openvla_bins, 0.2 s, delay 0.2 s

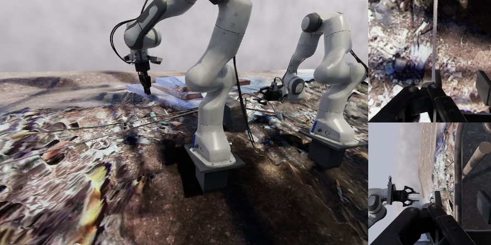R 510 -191 1394, -100 1 0, 1 91 41, 46. L -199 -167 1054, 12 91 39, 42 31 -85, 44. Camera 533, 0 -94 -34

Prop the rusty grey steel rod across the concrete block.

149 123 130 128 128 128 131 128 128 128 128 128 128 128
